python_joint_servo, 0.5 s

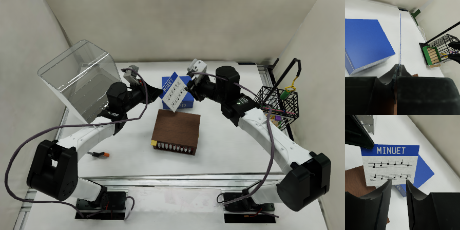R joints 26 84 72 -6 -21 -22, 389 -53 292, 63 72 -30, 78 -58 24, 23. L joints -21 88 52 28 21 -37, 406 69 243, 75 -65 -13, -44 -64 63, 2. Camera -80 2 882, 50 1 -87, 1 -100 -1
right.servo_j([0.456, 1.473, 1.255, -0.110, -0.374, -0.376])
right.gripper.move(0.023)
left.servo_j([-0.364, 1.536, 0.907, 0.482, 0.359, -0.641])
left.gripper.move(0.002)

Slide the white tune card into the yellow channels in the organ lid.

right.servo_j([0.352, 1.381, 1.228, -0.179, -0.826, -0.688])
right.gripper.move(0.031)
left.servo_j([-0.369, 1.338, 0.938, 0.295, 0.548, -0.200])
left.gripper.move(0.000)
